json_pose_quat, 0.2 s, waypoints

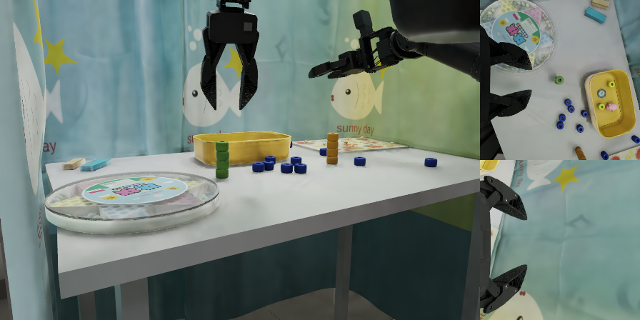R 591 -225 219, 94 15 -29, 16 -99 -1, 92. L 266 280 159, 23 -8 -97, -34 -94 0, 43. Camera -363 626 194, 84 -50 -19, -51 -86 0
{"right": {"position": [0.591, -0.225, 0.219], "rotation": [0.049, -0.802, -0.063, -0.592], "gripper": 0.092}, "left": {"position": [0.266, 0.280, 0.159], "rotation": [0.019, 0.978, -0.169, 0.123], "gripper": 0.043}}

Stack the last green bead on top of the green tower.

{"left": {"position": [0.253, 0.285, 0.174], "rotation": [0.020, 0.978, -0.169, 0.123], "gripper": 0.065}}
